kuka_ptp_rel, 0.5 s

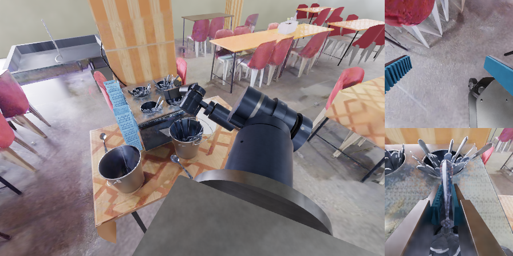R joints 109 -58 89 98 -7 -66 -139, 548 -782 289, 72 -53 -45, -59 -81 0, 12. L joints -44 -90 115 -142 26 67 -16, 334 420 35, 53 0 -85, 0 -100 0, 92. Torso joints 555. Base. Head -67 42. Camera 104 -71 765, 31 -67 -67, -91 -41 -1

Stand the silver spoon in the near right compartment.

R: PTP_REL {A1 0.00, A2 -0.26, A3 0.00, A4 -0.63, A5 -0.29, A6 0.70, A7 0.00}
R: GRIP(4.7)
L: GRIP(91.6)
